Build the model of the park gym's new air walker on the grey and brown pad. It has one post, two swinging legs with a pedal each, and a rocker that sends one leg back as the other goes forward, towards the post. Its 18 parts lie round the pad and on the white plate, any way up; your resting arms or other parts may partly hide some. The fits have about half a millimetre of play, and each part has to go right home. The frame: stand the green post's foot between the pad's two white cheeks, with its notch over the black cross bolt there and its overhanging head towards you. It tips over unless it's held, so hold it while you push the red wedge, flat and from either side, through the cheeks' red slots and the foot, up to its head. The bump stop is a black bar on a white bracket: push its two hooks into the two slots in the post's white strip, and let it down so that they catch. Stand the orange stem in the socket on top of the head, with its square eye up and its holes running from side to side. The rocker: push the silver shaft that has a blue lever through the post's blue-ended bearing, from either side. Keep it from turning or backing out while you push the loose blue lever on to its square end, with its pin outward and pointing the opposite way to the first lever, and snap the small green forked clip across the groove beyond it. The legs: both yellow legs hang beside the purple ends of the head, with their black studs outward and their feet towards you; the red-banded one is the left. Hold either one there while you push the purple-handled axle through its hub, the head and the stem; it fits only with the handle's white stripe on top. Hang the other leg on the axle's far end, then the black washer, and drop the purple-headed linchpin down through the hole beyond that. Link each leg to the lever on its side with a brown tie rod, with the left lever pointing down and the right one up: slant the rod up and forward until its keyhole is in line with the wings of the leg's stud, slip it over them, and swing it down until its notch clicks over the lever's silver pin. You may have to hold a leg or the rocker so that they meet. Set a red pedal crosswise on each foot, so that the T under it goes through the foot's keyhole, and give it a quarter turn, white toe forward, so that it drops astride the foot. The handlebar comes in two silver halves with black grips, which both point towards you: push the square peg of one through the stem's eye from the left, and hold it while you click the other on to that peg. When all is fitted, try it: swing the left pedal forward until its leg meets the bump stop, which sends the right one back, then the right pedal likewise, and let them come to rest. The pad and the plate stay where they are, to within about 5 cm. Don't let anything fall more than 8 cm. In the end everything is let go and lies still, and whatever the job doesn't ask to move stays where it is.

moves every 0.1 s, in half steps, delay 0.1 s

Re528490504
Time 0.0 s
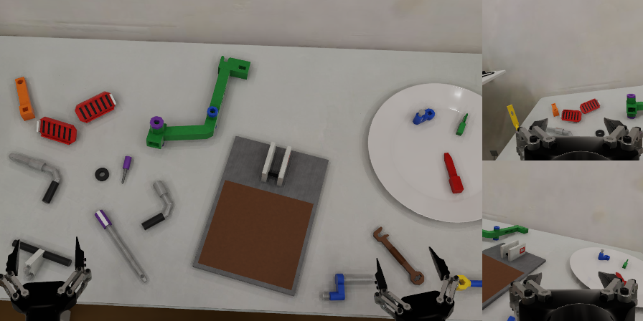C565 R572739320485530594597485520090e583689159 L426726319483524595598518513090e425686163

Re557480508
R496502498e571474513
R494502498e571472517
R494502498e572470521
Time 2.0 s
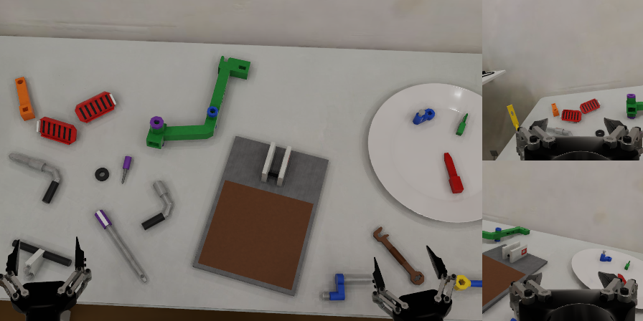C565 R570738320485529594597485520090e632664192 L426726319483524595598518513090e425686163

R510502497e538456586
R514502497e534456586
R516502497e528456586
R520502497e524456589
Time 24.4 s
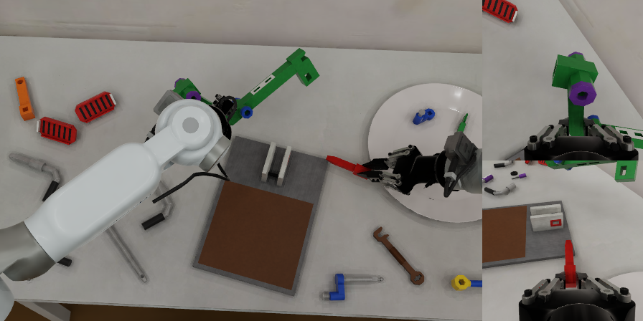C565 R559762366432568526537502593018e621665265 L494743386507580559561450561022e417684286

R464520500500482500490 L517486489527524520490
R482510503500492498490 L517486489525522520490
R494504500 L517484489525522518490
L517482489527524518490
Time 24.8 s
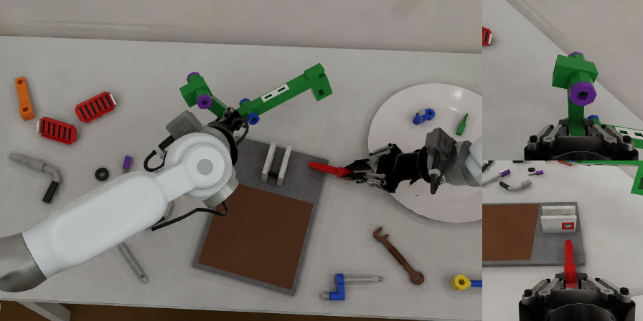C565 R553765366429568518526501596018e615668271 L497739384507569572576450541022e413684285

L515482489527524520490
L517484489525524520490
L517480491527522518490
L515480491527522518490
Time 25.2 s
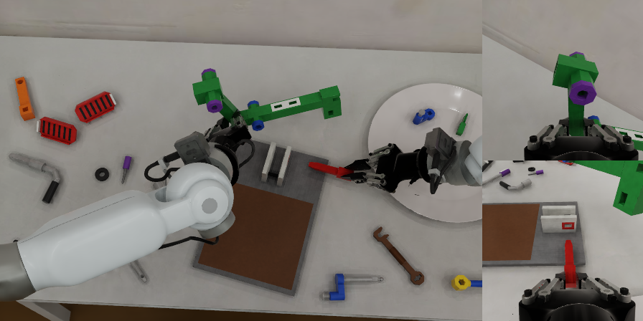C565 R553765366430569518526501596018e615667271 L500736383511555583588456518022e409682284

L515482487525524518490
L515480489525524518490
L513480489527522518490
L515482487527522518490
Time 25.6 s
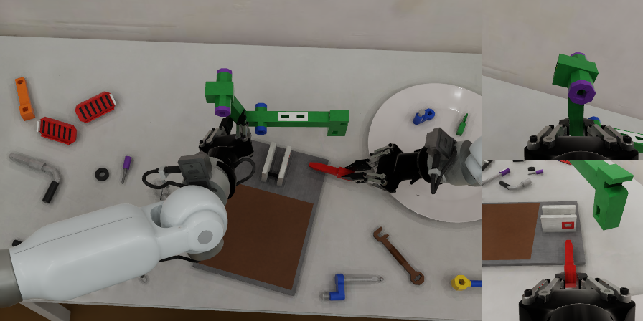C565 R553765366430569518526501596018e615667271 L503732381519540590594467495021e406680283

L515482487525522518490
L513480489525524520490
L513478489527524520490
L513480487527522518490
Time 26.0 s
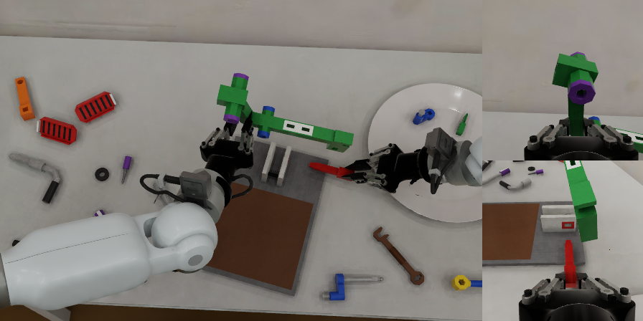C565 R553765366430569518526501596018e615667271 L506727379529526592595483474021e403677283

L515480487525522518490
L511480489525522518490
L509480491527522520490
L507484491525520518490
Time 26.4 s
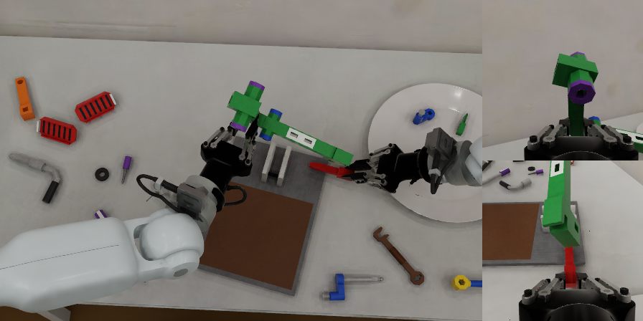C565 R553765366430569518526501596018e615667271 L509723377542514590590503457021e400674283

L507486491519518515490
L506488494517514513490
L506488496517512511490
L506490494515512511490
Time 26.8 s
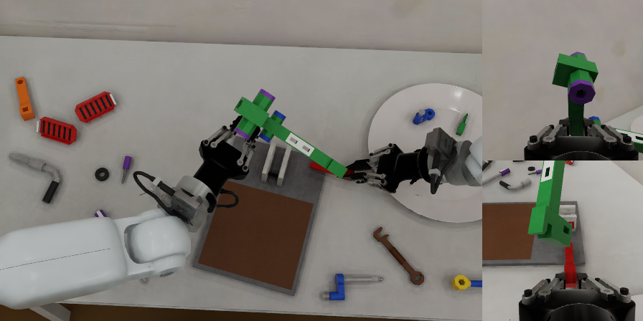C565 R553765366430569518526501596018e615667271 L511720375551507586584519448021e398671284

L504488494515514511490
L502490496513510509490
L500494500506504504490
hold
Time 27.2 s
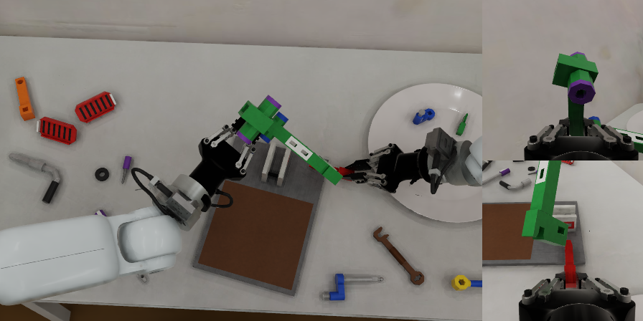C565 R553765366430569518526501596018e615667271 L512718374558503582578528444021e397669284

hold
hold
L504490496513510507490
L509482489523520517490
L507482489525522520490
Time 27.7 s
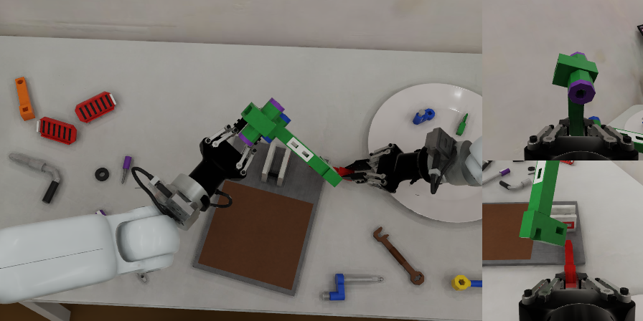C565 R553765366430569518526501596018e615667271 L513717373562500578573535442021e396668284

L507482491525520520490
L511482489525522520490
L509480489525522518490
L507480489525522518490
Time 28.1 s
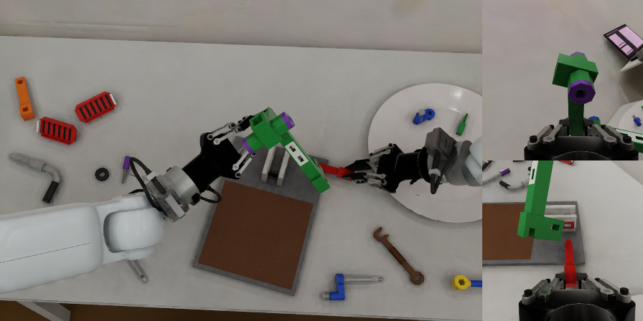C565 R553765366430569518526501596018e615667271 L516713370574497567557555439021e395663285

L507482489525520520490
L509480489525520520490
L509480489525522520490
L509480491525522520490
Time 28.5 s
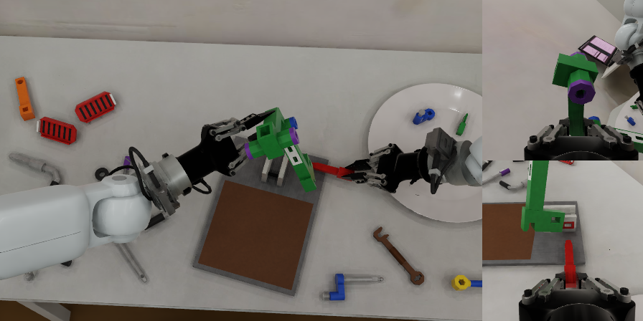C565 R553765366430569518526501596018e615667271 L519709367585497553538573444021e393658287

L507480491525520520490
L507480489525520520490
L505482490525522520490
L500490498515512511490
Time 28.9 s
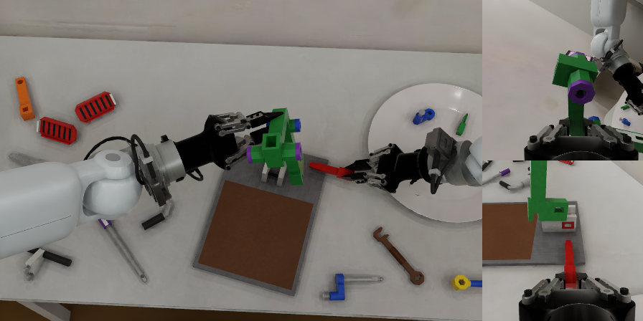C565 R553765366430569518526501596018e615667271 L521705364592502539518587454021e393652289

L496498500515510513490
L497506490519516521490
L496504494519516521490
L496508496515514517490
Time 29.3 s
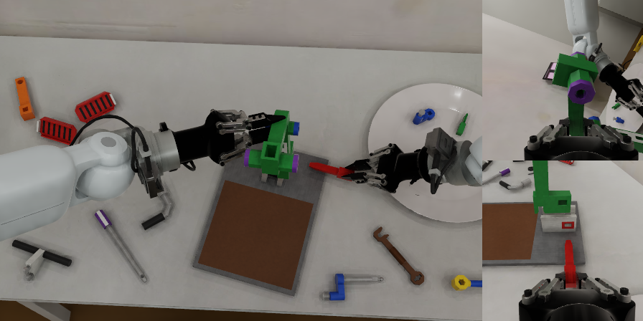C565 R553765366430569518526501596018e615667271 L521705362595509529502593464021e393648290

L498512494513512513490
L500508496511508511490
L500508496509508511490
L500504498504504506490
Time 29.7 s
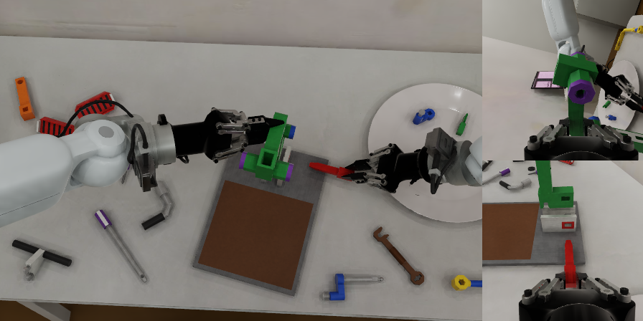C565 R553765366430569518526501596018e615667271 L520707361596517523490596473021e393646291

hold
hold
hold
L500502504500502500490
L502504504498504498490
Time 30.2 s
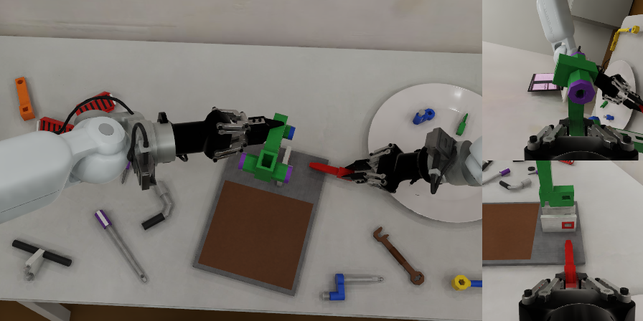C565 R553765366430569518526501596018e615667271 L520707361596518521488596474021e394645291

L502506506
L502506506498504498490
L502504506
L503504508498504498490
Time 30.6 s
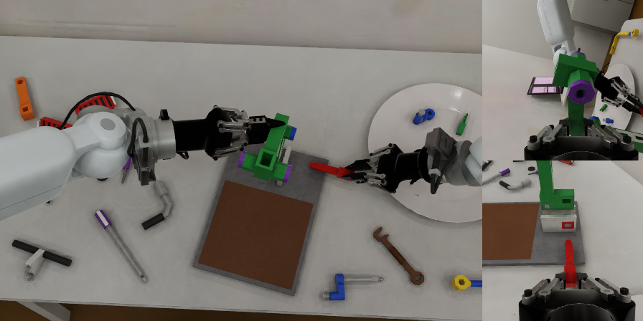C565 R553765366430569518526501596018e615667271 L521708362597517518488596473021e395646293

L502504504
L500502504
hold
hold
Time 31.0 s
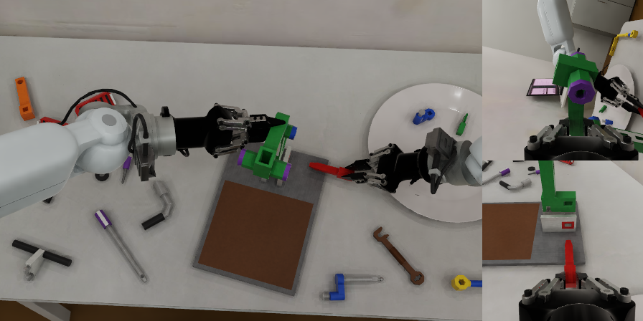C565 R553765366430569518526501596018e615667271 L521709362597517517488595473021e397646294

hold
L502504500
L502512502
L502516500
L500518500
L498518498
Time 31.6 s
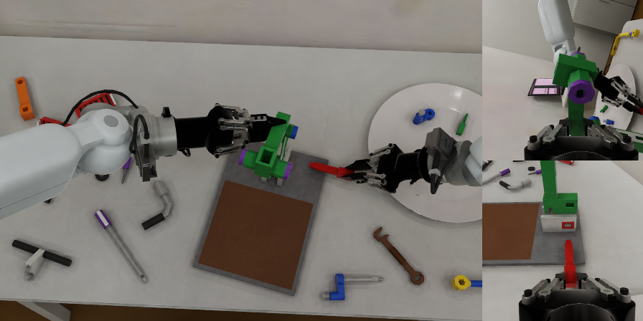C565 R553765366430569518526501596018e615667271 L522709363597515517490596473021e398647294

L498524496
L496526496
L496526496
L496524496
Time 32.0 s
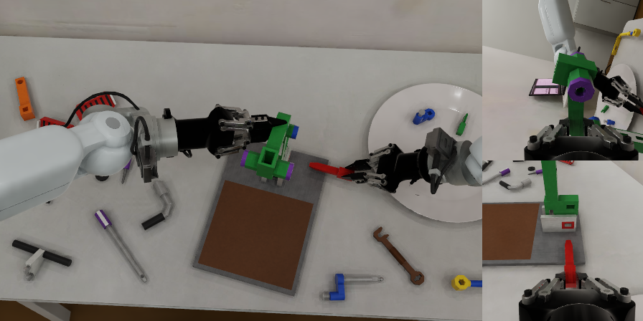C565 R553765366430569518526501596018e615667271 L522710363598514517491596473021e398648294

L496522494e504494504
L494522494e502494504
L494514498
L494512500
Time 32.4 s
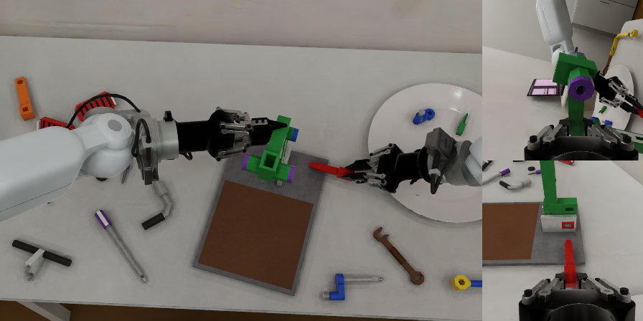C565 R553765366430569518526501596018e615667271 L522712363597515517490596473022e399648295

L494512500
L496510498
L496510498
L496510498
hold
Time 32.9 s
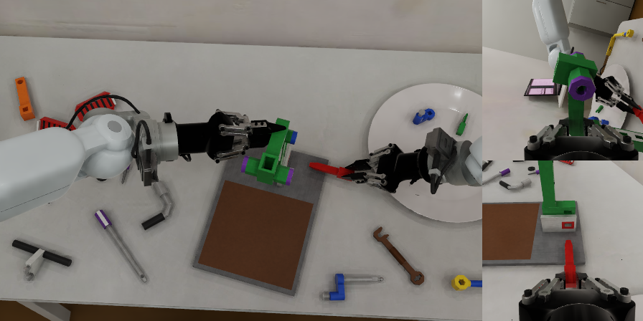C565 R553765366430569518526501596018e615667271 L522714362597517516488595472022e399648295

L500496502
L500496502
L500496502
L500496502
L500496502
L500496502
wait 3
L500506502
L500514502
L502520500
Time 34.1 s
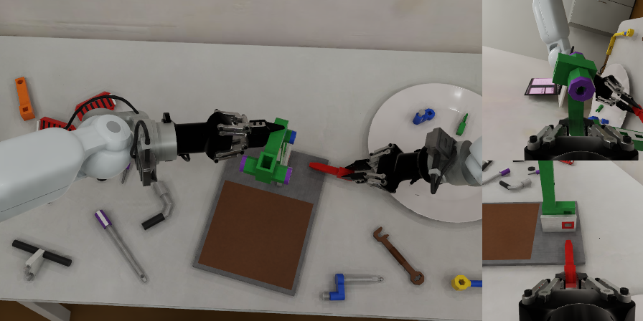C565 R553765366430569518526501596018e615667271 L521714363597516517489596472022e399648295

L502522498
L502518496
L502518496
L502520496
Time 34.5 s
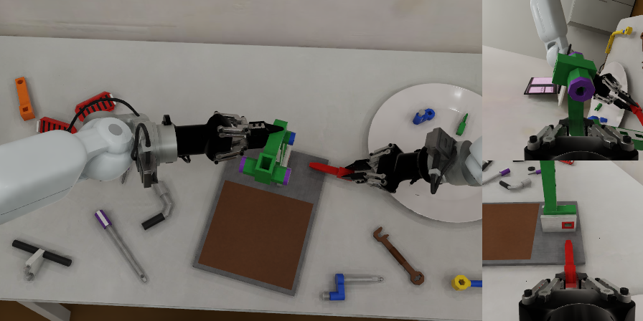C565 R553765366430569518526501596018e615667271 L521716363597516517489596473022e400650295

L502522496
L502520496
L504516494
L502514494e506496506
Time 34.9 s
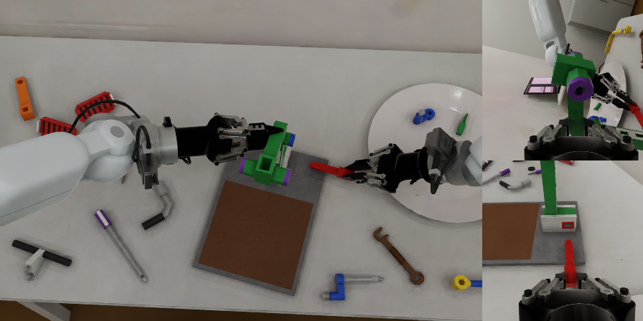C565 R553765366430569518526501596018e615667271 L521718363597515517490596473022e401651295

L502510496e506494506
L502506496
L502506496
L502506496
